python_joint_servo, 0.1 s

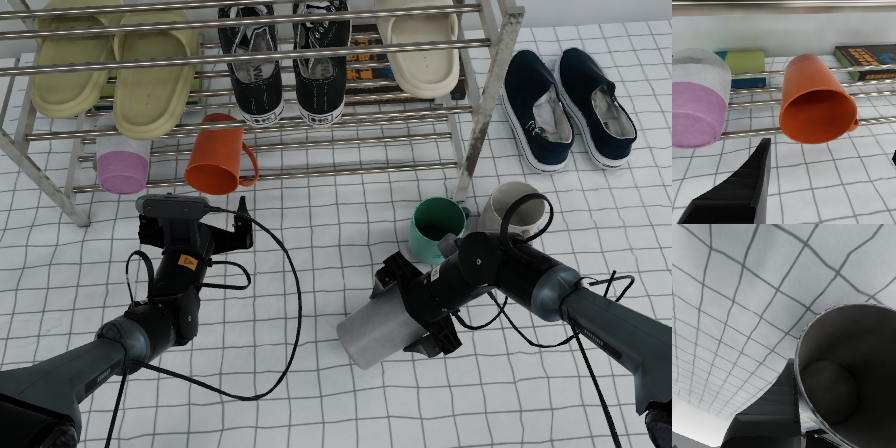R joints 29 100 -59 32 45 65, 260 -51 76, 0 43 -91, -82 -52 -25, 80. L joints -19 94 -35 -22 -34 11, 418 215 134, 92 -6 -39, -7 -100 -2, 99. Camera 8 31 837, 47 0 -88, -2 -100 -1
right.servo_j([0.505, 1.749, -1.036, 0.553, 0.788, 1.143])
right.gripper.move(0.080)
left.servo_j([-0.337, 1.649, -0.616, -0.379, -0.601, 0.199])
left.gripper.move(0.099)

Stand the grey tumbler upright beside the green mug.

right.servo_j([0.653, 1.762, -1.171, 0.079, 0.691, 1.340])
right.gripper.move(0.039)
left.gripper.move(0.100)
